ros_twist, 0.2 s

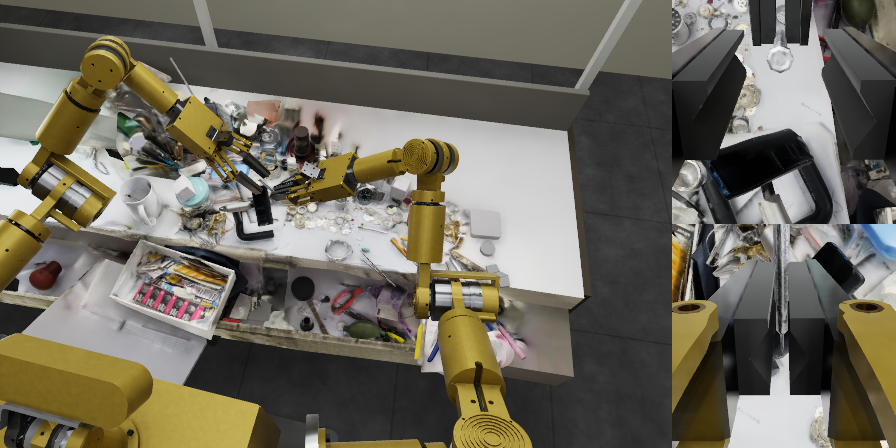R 516 1 200, 6 76 -64, 100 -7 1, 5. L 517 44 232, -5 -65 -76, -100 7 0, 33. Camera -43 -263 1099, 49 11 -87, 23 -97 0

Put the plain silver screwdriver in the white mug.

right_twist: {linear: {x: 0.000, y: 0.000, z: 0.000}, angular: {x: 0.00, y: 0.00, z: 0.00}}
right_gripper: {position: 0.000}
left_twist: {linear: {x: 0.000, y: 0.002, z: 0.003}, angular: {x: -0.01, y: 0.01, z: -0.02}}
left_gripper: {position: 0.034}
